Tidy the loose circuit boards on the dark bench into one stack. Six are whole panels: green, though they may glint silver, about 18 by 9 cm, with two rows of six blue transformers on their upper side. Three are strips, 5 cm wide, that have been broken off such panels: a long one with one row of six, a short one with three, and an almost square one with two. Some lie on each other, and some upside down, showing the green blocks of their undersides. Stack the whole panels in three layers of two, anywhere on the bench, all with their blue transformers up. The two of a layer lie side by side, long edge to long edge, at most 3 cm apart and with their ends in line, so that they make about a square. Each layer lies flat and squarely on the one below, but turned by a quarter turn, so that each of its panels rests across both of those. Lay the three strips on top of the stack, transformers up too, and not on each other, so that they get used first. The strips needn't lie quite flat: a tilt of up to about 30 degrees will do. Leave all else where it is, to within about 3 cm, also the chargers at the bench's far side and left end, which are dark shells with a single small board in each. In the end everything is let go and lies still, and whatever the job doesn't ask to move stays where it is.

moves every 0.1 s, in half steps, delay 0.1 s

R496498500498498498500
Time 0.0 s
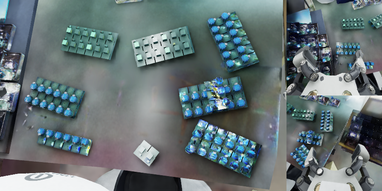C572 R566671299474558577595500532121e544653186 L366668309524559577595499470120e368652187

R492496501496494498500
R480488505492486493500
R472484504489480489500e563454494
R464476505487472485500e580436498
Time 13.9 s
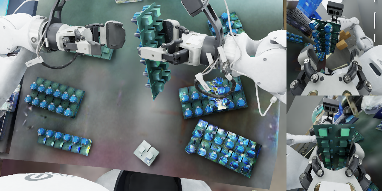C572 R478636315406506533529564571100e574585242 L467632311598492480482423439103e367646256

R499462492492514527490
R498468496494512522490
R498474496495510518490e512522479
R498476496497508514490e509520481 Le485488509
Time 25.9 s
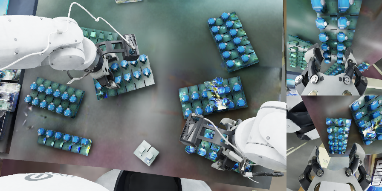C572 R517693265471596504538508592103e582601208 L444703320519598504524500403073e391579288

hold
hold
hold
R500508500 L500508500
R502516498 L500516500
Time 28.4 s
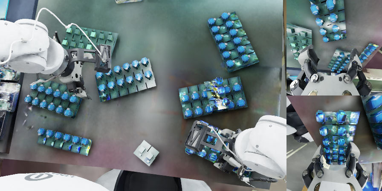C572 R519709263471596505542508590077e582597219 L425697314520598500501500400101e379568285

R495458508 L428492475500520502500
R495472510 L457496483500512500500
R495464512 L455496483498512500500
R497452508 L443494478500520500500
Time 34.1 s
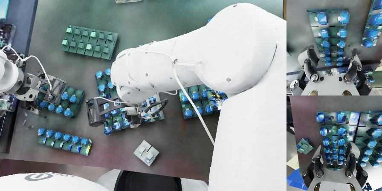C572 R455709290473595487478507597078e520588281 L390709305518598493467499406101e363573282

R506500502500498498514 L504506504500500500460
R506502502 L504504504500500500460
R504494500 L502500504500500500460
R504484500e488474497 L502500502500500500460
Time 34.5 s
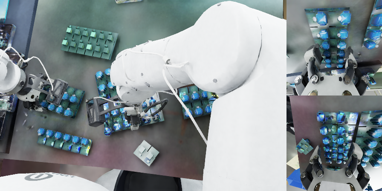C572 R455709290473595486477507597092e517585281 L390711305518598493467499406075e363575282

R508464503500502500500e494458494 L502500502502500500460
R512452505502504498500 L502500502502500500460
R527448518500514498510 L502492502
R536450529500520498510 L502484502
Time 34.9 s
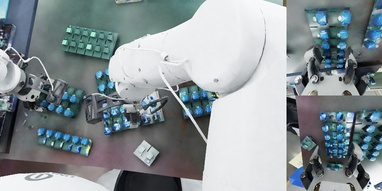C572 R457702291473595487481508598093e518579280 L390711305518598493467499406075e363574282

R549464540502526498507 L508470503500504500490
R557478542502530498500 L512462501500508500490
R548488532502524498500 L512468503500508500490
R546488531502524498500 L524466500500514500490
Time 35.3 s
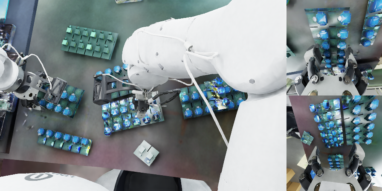C572 R466695299472596494499506600101e525573277 L392705305518598492464499407075e364570281

R552486534500528498500 L536458499502522500490
R546490531500524498500 L536462501502518500490
R546488535500524498500e537500489 L540468501500522500490
R553486540500530498500e541500485 L548470497500530500490
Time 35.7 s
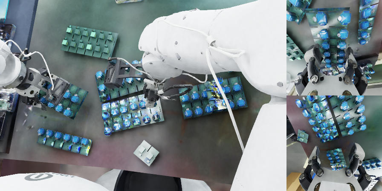C572 R474693305473596498516506598102e531571275 L397699304516598490453499412075e367565281

R543488537502524498500 L544476499502524498490
R544488535502524498500 L542486499500524498490
R553486540502530498500 L548492497500530500490
R548488535502524498500 L544494501502524500490
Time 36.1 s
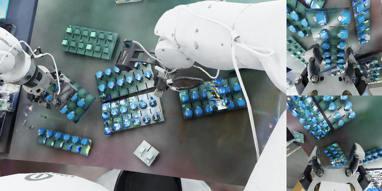C572 R483690312474596504535505594102e537571273 L406695304515598487437499423075e373563281

R548488533502524498500 L544496499500524500490
R553486540500530498500 L548498497500530500490
R548488535500524498500 L544498499502524500490
R546488535502524498500 L542498499500522500490
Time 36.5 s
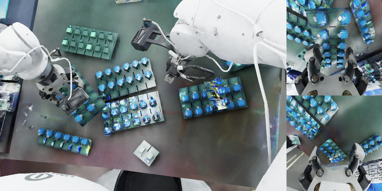C572 R493687320476597509551504586102e541570270 L415694303512598485423499436075e380563283

R553488538502530496500 L548498497500530500490
R548490533502524496500e523508490 L544498499500524498490
R546492533502524498500e523510492 L544498499500524500490
R551492540500530500500 L550498500502530500490
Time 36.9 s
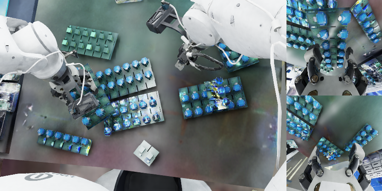C572 R502685327480597515566502575102e545570269 L424694302509598482413499451075e387564284

R544492533500524498500 L546498499502524498490
R546504533502524498500 L538498499500520500490
R552512536500528498500 L538498501500522500490
R548512530500524498500 L534498500502518500490
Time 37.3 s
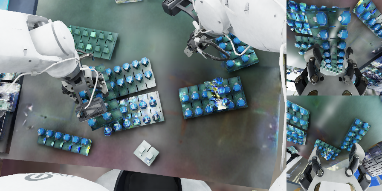C572 R510684334484597519579501562102e547572268 L432694302506598481406499467075e394565284

R544520529500522498500 L520500501502510500490
R546526529500524498500 L514500501500508500490
R544526529500524498500 L512498501500508500490
R523516514500514500500 L508498503
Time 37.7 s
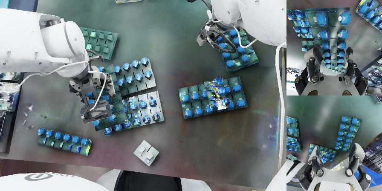C572 R520687341488597522588500547102e547576270 L436694301504598481403499475075e398566284

R517512511500510500500 L504498502
R519512515500510500500
R523514516500512498500
R517512511500510498500
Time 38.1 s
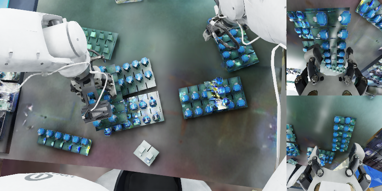C572 R524690344491597523592499539102e547579271 L437694301504598481403499476075e399566284

R511508509500506500500
R510506507500506500500
R508506505
R508508505500504500500
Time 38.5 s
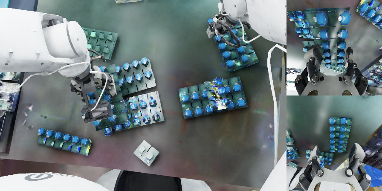C572 R527691346492597524594499535102e546581271 L437694302504598481403499476075e399566284

R508506507500504500500
R508506507500506500500
R504504504
R502504500
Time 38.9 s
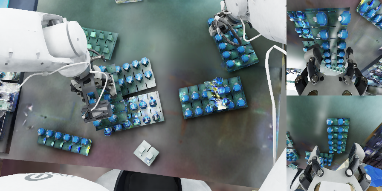C572 R529692347493597524595499531102e546582272 L437694302504598481403499476075e399566284

hold
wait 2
R500508496 L500504500
R500516496 L500508500
R503534492 L500518500
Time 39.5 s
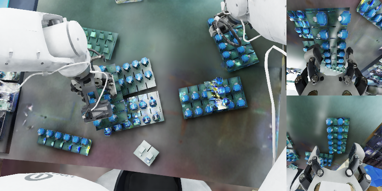C572 R529693347493597524595499531102e546583272 L437694302504598481403499476075e399566284

R507548490 L500526500
R505556488 L498530500
R507558488498502498500 L498528500
R505550492 L498520500
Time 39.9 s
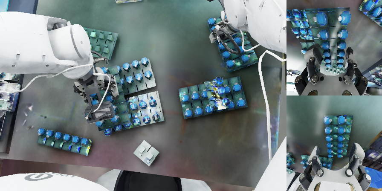C572 R529702346493597524595499531102e545588273 L437698302504598481403499476075e400570285

R502542496 L498514498
R500528500 L498508500500498500516
R500516498e483504509 L498504500500498500516
R498506500500500500460e483494509 L498502500500498500514
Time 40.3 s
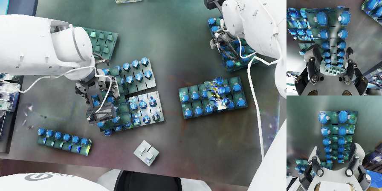C572 R530709345494597524595499530102e544593274 L437701302504598481403499476081e400571285

R504502500500498498460
R504500502502500500460 L498492498
R502500502500500500460 L498484498
R502502500500500500460 L498466504
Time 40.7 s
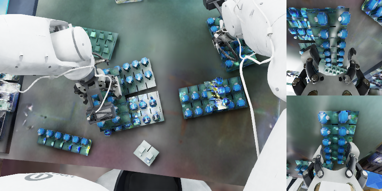C572 R529710345493597524595499530076e542593275 L437700302504598482403499475090e400570285

R502500500500500500460 L496454506500496500500
R502494500e490486503 L492458522502486498531
R502486500e490480503 L488468529502478498531
R502464500 L481490545502470498520
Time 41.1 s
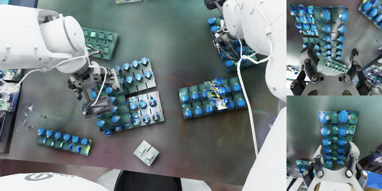C572 R530709345493597524595499530076e541591275 L436692305506598482405500469108e397566284

R498446502 L478504557504466498500
R500430502 L476514558504466500500
R500424500 L478514553502466500500
R500444500 L483512537502476500500
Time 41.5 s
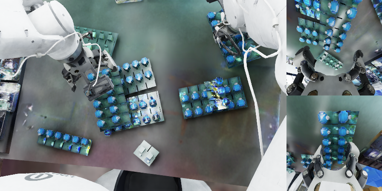C572 R529699345494597524595499531076e542583274 L433692315511598486415502448120e393567285

R480454493 L481512541502474500500
R466454477 L478514551502466498500
R444464472 L474516554504468498500
R436480469502502500490 L479514545502472500500
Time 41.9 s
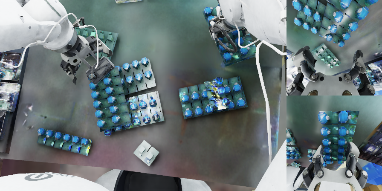C572 R525689342494597524595498530076e543575271 L430694325514599491428504431120e391572286

R432494467 L483512537502474500500
R432496465 L483512537502476500500
R430498467500500502490 L481512535502476500500
R428498465e494498502 L481512537502476500500
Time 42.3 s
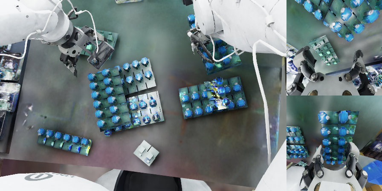C572 R513688336495597525596498528076e541571271 L427696333516599496442506419120e389576287

R452498476e500502502 L486508523502486500500
R450500476500500502490 L486508525502484500500
R444502470 L486510531502478498500e510516503
R427502461 L483512537502476498500e510520503
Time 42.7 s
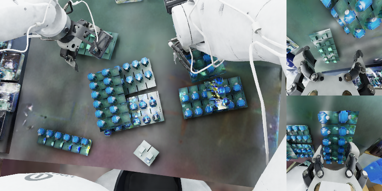C572 R503688330495597525596498527076e540570271 L425698339517599499453507412120e389579288

R450500474498500502490 L486510525502486502500
R452500476 L489508519500488502500
R442500472 L490508521500484500500
R427502461 L488510527502482500500
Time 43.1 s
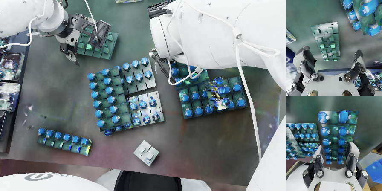C572 R492688325495597525597498526076e537570273 L422699345517598502465508407120e390582288

R450502472 L493508516500490500500
R452502474500500500490e491514509 L495506508500494500500
R444502470e487518511 L497504508500494498500
R427502461498500504490 L497504508500494498500
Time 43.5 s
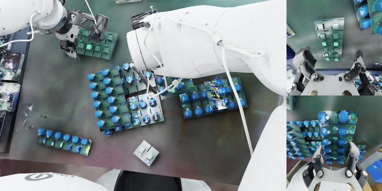C572 R482688320496597525597497525076e533572275 L421700348517598504472509405120e390585289

R450502472 L496504506
R459500479 L496502502
R463500479 Le510496499
R459500479 Le510496499
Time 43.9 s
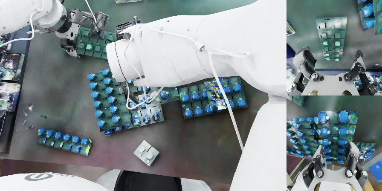C572 R473689314495597525597498524076e530574277 L421700349518598505474509404120e390586289

R467502484500500500490
R473500486e472492504
R479500486e472486502
R492498495
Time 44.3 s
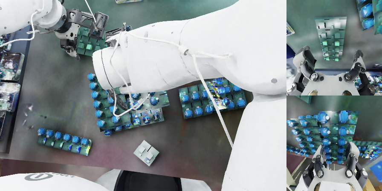C572 R467689311495597524597499524076e526574278 L420700349518598505474509404120e391586289

R494500498
R490500495
R486500493
R484500493e478488500
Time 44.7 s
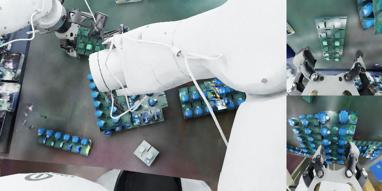C572 R465689311496597525597498524076e523573278 L420700349518598505474509404120e391586289

R486500493e476486500
R494498498
hold
hold
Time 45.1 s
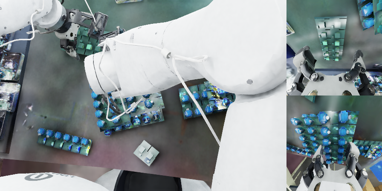C572 R463689309495597525597499524076e521572278 L420700349518598505474509404120e391586289

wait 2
R500506500 L491502507
R500514502 L483504515
R502530502 L466516524
R502540502 L458524529
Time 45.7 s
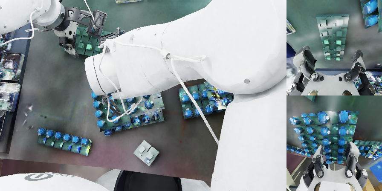C572 R463691309495597525597498525076e520573279 L419701352518598505473510404120e391588289

R502544498 L464542522
R502542500e481520507 L479556513
R502530500e482510505 L492558499
R502516502 L496550496
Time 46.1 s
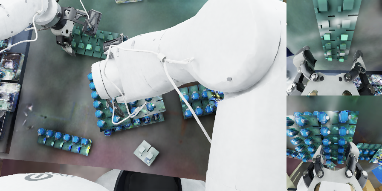C572 R463698309495597525597499525076e518578280 L413708356518598505474510404120e391600288

R500508502500500500516 L496532498
R500504502500500500516 L496522498
R502502502500500500514 L498510498500500502460
L498508496500500502460
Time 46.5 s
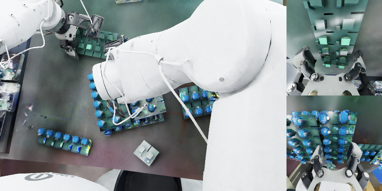C572 R463700309495597525597498525089e516578280 L413714356518598505474510404114e393608286

R500492502 L500504498500500500460
R500482500e496480496 L502502504502500500460
R500462500502498502500e505464490 L502502502502500500460
R502448500 L502502502502500500460
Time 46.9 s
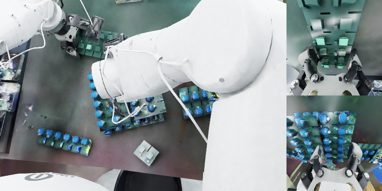C572 R463697310495597525597499525090e517576279 L413714355517599504474508404100e393608286

R502440504507494509512 L502494502
R498436506513488515512 L502486502
R500446504517484519508 L504468496500500494490
R502454504521482522500 L507456492501500490490
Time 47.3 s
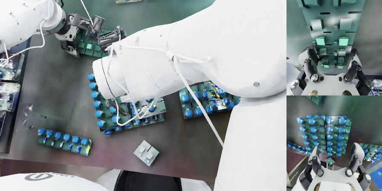C572 R463686310486594531595504532101e523567276 L413713355518598505473509404100e392604287

R508460501521480522500 L515442483497498480490e483416511
R506460500519480521500 L524436476498498472490e480416505
R506460504519482521500 L518438469498500470490
R506460504520482524500e562498472 L527438464497498464490
